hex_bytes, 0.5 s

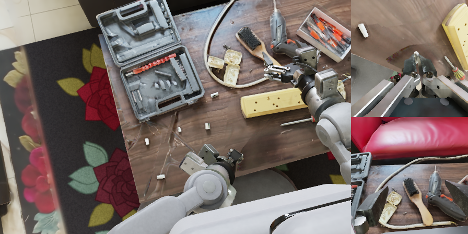R 268 1079 334, -28 59 76, 94 0 35, 88. L 174 1206 68, 35 88 33, 48 -47 74, 7. Camera 1274, 0 99 14, 100 0 0

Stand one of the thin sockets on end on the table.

8008008008008008000008B48147F9620999BBAFFF
